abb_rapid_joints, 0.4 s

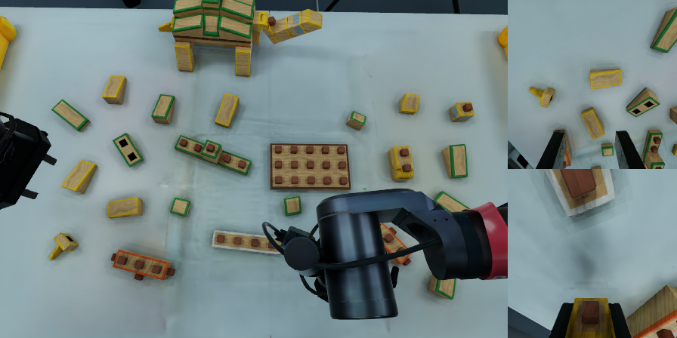R joints -58 -45 83 -119 -43 90 -60, 147 -161 44, -8 -22 -97, 90 -43 3, 31. L joints -23 71 -13 -118 64 88 -18, 279 333 152, 0 0 -100, 94 -34 0, 47. Camera 154 0 623, 29 0 -96, 2 -100 1
T_ROB_R: MoveAbsJ [-58.4,-45.3,82.6,-119.0,-43.2,90.3,-59.5], vmax, fine, tool0;
T_ROB_R: g_MoveTo 31.2;
T_ROB_L: MoveAbsJ [-23.1,71.0,-12.5,-118.0,64.0,87.9,-18.2], vmax, fine, tool0;
T_ROB_L: g_MoveTo 46.9;

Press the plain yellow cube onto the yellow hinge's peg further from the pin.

T_ROB_R: MoveAbsJ [-54.5,-55.5,82.3,-133.9,-19.1,92.8,-39.2], vmax, fine, tool0;
T_ROB_R: g_MoveTo 0.0;
T_ROB_L: g_MoveTo 47.8;
